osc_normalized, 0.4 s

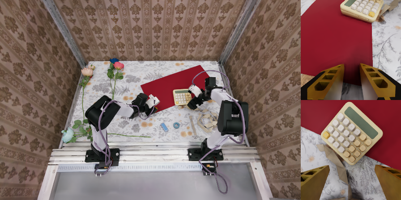R 345 -276 61, 32 33 -89, 74 -68 2, 92. L 321 -9 17, 43 -63 -65, -84 -54 -3, 29. Camera -175 7 948, 51 1 -86, 0 -100 -2

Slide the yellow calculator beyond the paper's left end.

[0.007, -0.001, -0.001, 0.000, 0.005, 0.001, -1.00, 0.000, -0.004, 0.003, -0.002, -0.005, 0.003, 0.38]
